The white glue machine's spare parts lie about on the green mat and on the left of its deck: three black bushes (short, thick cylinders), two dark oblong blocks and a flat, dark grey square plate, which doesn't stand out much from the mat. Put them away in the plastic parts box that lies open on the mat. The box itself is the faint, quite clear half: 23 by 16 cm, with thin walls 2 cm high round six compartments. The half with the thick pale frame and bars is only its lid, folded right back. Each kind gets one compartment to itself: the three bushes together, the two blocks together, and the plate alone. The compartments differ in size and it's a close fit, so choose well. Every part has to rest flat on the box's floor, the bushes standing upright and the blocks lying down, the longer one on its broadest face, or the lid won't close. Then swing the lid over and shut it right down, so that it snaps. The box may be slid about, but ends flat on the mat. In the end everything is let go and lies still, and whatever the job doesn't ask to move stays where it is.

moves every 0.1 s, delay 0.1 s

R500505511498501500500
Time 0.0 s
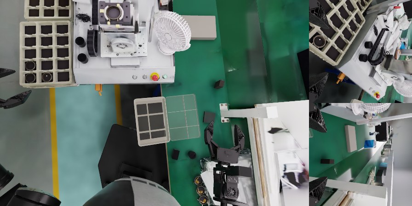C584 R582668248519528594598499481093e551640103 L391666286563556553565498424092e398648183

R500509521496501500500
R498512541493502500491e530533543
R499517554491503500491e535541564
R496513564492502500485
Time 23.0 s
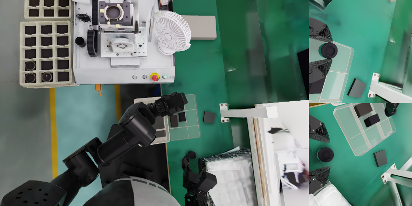C584 R563711202525579556592500460054e565620091 L548709270566571525536500407037e447662202

L500498503
L500498503
L500498503
L500498502
hold
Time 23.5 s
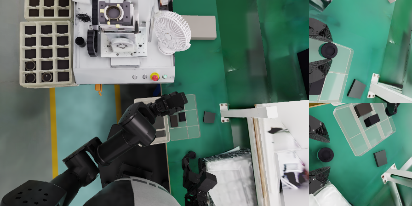C584 R563711202525579556592500460054e565620091 L548708271566571526536500407037e447662202

hold
hold
L500505501
L500510501
L499515500
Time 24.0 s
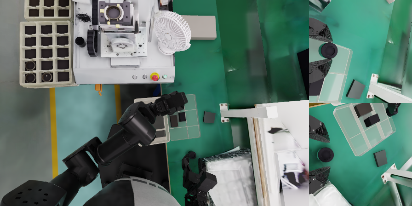C584 R563711202525579556592500460054e565620091 L549708272566570526536501407037e446662202

L499516499e490499509
L499514499e488499512
L496512501
L495513499
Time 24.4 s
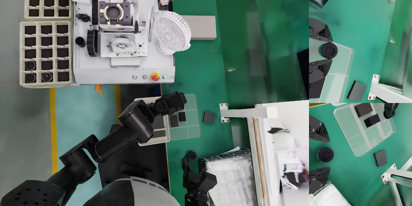C584 R563711202525579556592500460054e565620091 L550712272567569526536500407037e444662205

L494514498
L493514498498500502514e493499507
L493514497498500502511e493499507
L494510498499500503508
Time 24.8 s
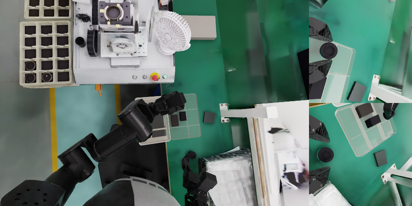C584 R563711202525579556592500460054e565620091 L549714272567570526536500407042e443662206

hold
hold
hold
hold
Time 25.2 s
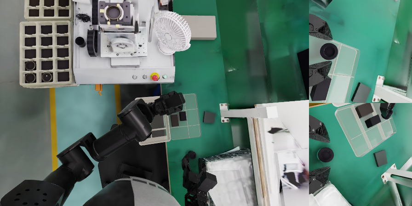C584 R563711202525579556592500460054e565620091 L548716272566571525536500407047e442662206

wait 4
L500500500500500500477
L500500500500500500477
L500500500500500500483
L500501500500500500487
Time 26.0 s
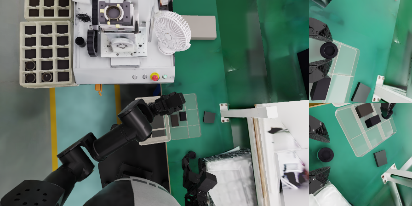C584 R563711202525579556592500460054e565620091 L548716272566571525536500407038e442662207

L500500500500500500487
L500500500500500500487
L498499500
L497498500
L496499500499500503490
L495501500497500507490e505496521
L500499502496500512490e518492532
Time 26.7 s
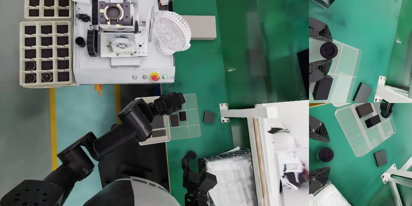C584 R563711202525579556592500460054e565620091 L547716271563573524536499407038e443661209

L501500504496501515490
L505501503495501514490
L506501502495501513490
L505500501497500509490
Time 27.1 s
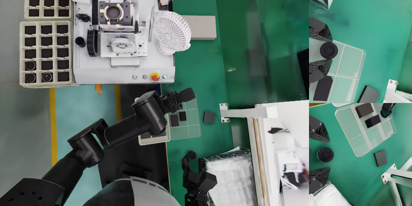C584 R563711202525579556592500460054e565620091 L547717272548586518536500407038e453657220

L504500501499500504490
L501501500500500501514
L500500500500500500510e498498505
L500500500500500500508e498498505
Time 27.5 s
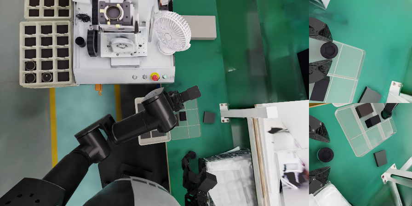C584 R563711202525579556592500460054e565620091 L548717272543589516536500407042e459654224

L498500503
hold
hold
hold
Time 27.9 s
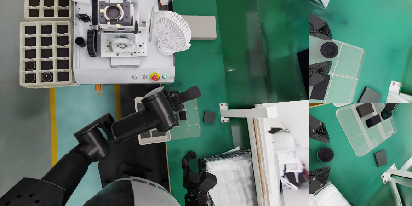C584 R563711202525579556592500460054e565620091 L548716272543589516536500407046e458654225

hold
hold
hold
hold
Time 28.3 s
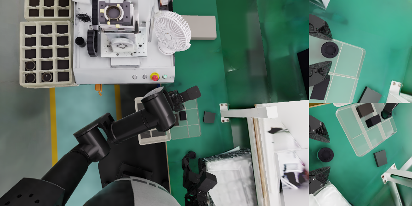C584 R563711202525579556592500460054e565620091 L548717272543589516536500407046e458654225

L499488500
L498476500
L489458502501500498500
L488471504
L474457507501497501500e467474549
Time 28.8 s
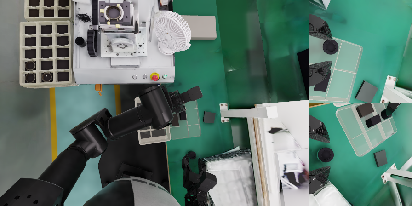C584 R563711202525579556592500460054e565620091 L548710270544588515535499406046e455652230

L457446509502497499506e451473545
L441439510502496498506e438475538
L425442514503495497506e423479525
L415449515503495496500e412479512
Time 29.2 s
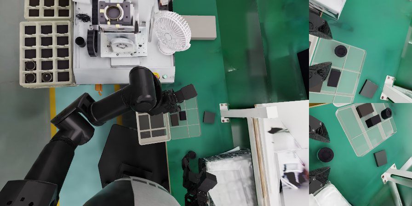C584 R563711202525579556592500460054e565620091 L537699270545588516537498407051e441646240

L412462517504494496500e406477500
L423481517504495497500
L434489507502497497500
L434489509503496498500
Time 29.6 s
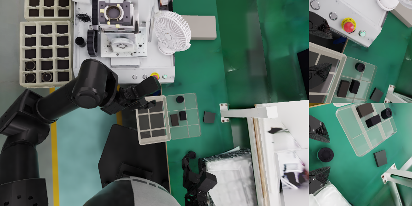C584 R563711202525579556592500460054e565620091 L506685275549584522542499409053e408636239

L434490508503496498500e422443471
L433491508502497497500e425422467
L435497508501495500500
L456498502501498501500
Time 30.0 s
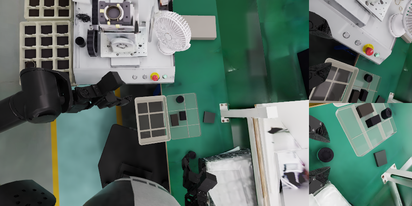C584 R563711202525579556592500460054e565620091 L481681279553580528548499412053e380616226

L468497498501502499500e484492467
L469497499501500500500e491524458
L453493507501495498500
L443489511502496496500
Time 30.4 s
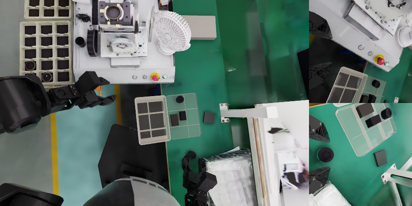C584 R563711202525579556592500460054e565620091 L466679279553580529548500412053e372608212

L436491519502494496500
L439492526502494497500
L451495541502494497500
L463497552502495497500
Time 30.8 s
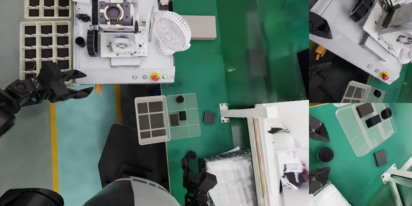C584 R563711202525579556592500460054e565620091 L443676288555576534553500415053e370611196

L478499561502496497500
L488501565502497498500
L493502564501498499500
L492503563501497499500e511466558
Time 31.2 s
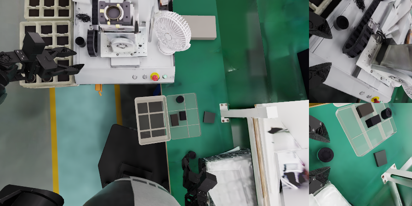C584 R563711202525579556592500460054e565620091 L436675312557572539557499418053e371605210

L491503550e514448554
L490505533500499501500
L493508517
L493510503e514467521
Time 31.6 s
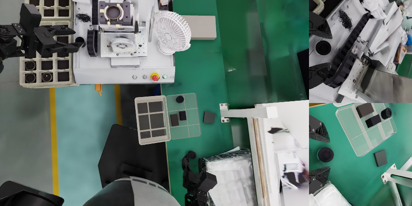C584 R563711202525579556592500460054e565620091 L434674331558570542559500419053e376588230

L497505499e509477511
L493504498
L497502499
hold
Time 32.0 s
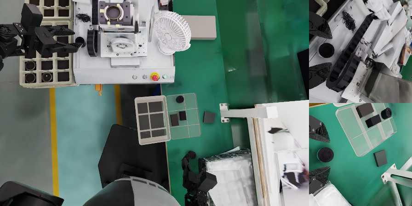C584 R563711202525579556592500460054e565620091 L433676331557571541559500419053e379581235

hold
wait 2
L500506499
L501511499
L501515499
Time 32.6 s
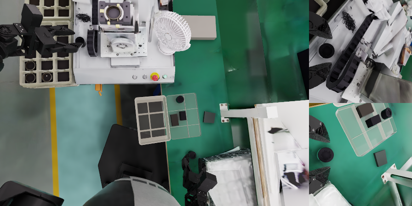C584 R563711202525579556592500460054e565620091 L433677332557571541559500419053e379581236

L500515500
L500512500
L500508499
L501503500501499500471
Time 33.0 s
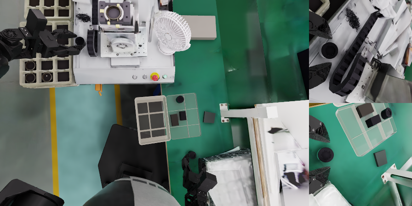C584 R563711202525579556592500460054e565620091 L433682331557571541559500419053e381582238

L500501501501499500471
L501500499500500499478
L501500499500500500488
L500500500500500500488
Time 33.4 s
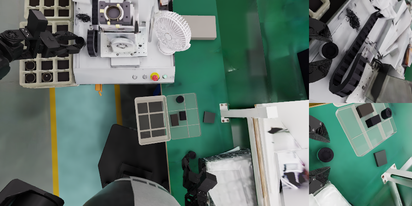C584 R563711202525579556592500460054e565620091 L433682332557571542559500419037e381582238

L501500500500500500488
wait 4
L501489497
L501478494
L503478486500501499490
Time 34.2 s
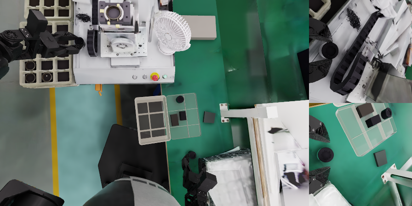C584 R563711202525579556592500460054e565620091 L433680330556572542559501419037e379581236

L505486477
L508490459500501498490e500456489
L503494442500502500490e506440490
L497502431499503502490
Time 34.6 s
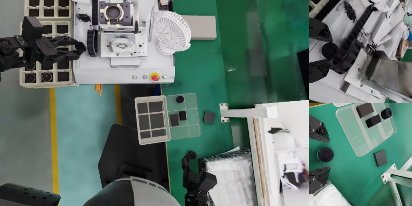C584 R563711202525579556592500460054e565620091 L436673319559569542558500418037e376574228

L503506428498503501490
L508504431498503501490
L526505442498503501490
L541507451498503500490
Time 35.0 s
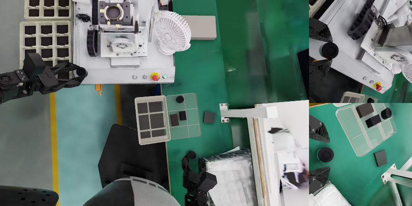C584 R563711202525579556592500460054e565620091 L440674293559571539554501416037e378559224

L557507465499504499490
L562509475499504499490
L569506484500505498490
L570506488500505498490
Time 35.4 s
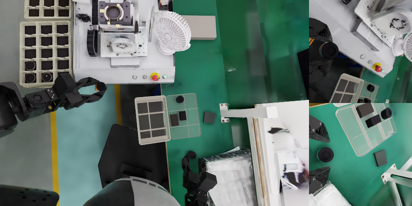C584 R563711202525579556592500460054e565620091 L461678280560572536551501414037e377566226

L571505491500504498490
L565503493500504497490
L546496499501502496490
L551495500501501496490
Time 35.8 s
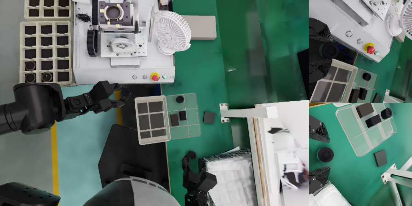C584 R563711202525579556592500460054e565620091 L484683276561573531545500411037e376601226

L560502497502502498490
L574504490500504497490
L571507491500504498490
L569513492500504498490e563549512
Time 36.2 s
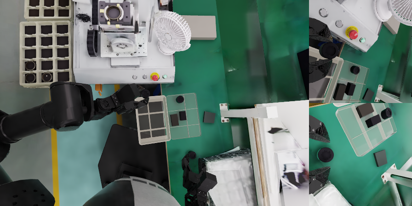C584 R563711202525579556592500460054e565620091 L507685275563571531543501410037e392631228

L565521490499505499490e561540507
L557534489498505499490
L549542491499504499490
L529542492499503501490
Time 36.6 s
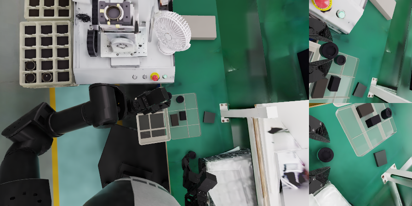C584 R563711202525579556592500460054e565620091 L531696274566570528538501408037e413646232

L516536493
L506519499
L502507498
hold
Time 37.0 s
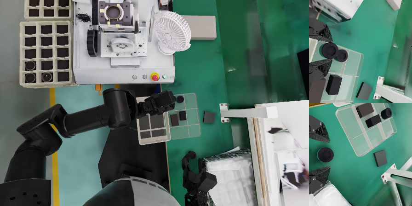C584 R563711202525579556592500460054e565620091 L537707272565571526537500407037e418648231

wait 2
L502505500
L503510499
L502512498
L502511498
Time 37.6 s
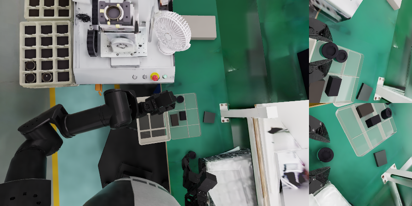C584 R563711202525579556592500460054e565620091 L538709272566571526536500407037e419649231

L502508498
L503506498
L503508498
L501511499
